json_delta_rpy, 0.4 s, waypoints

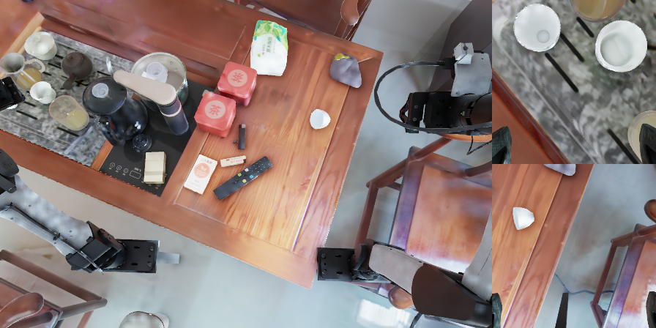R 273 -353 316, 47 -1 -88, 2 -100 2, 98. L 372 637 97, 36 22 -91, 53 -85 0, 87. Camera -6 -11 819, 31 0 -95, 4 -100 1

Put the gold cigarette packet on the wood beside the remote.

{"right": {"position": {"x": 0.0, "y": 0.1, "z": 0.1}}, "left": {"position": {"x": -56.6, "y": -153.8, "z": 56.0}, "rotation": {"roll": -5.3, "pitch": 8.7, "yaw": 4.1}}}
